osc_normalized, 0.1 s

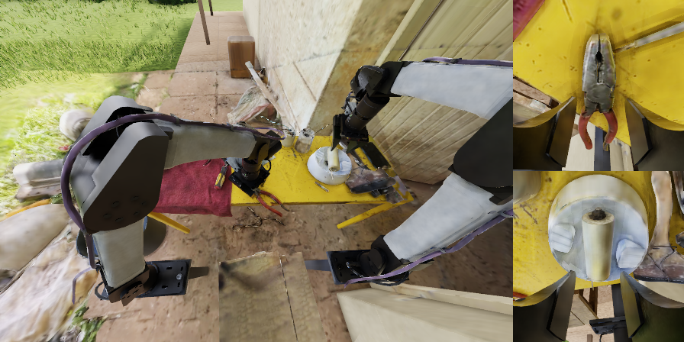R 368 -316 118, 17 -5 -98, -24 -97 1, 53. L 258 4 17, 8 8 -99, 76 -65 1, 56. Camera 18 24 515, 54 -5 -84, -5 -100 2

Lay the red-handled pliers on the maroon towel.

[0.000, 0.000, 0.000, 0.000, 0.000, 0.000, -0.21, 0.000, 0.000, 0.000, 0.000, 0.000, 0.000, -0.29]
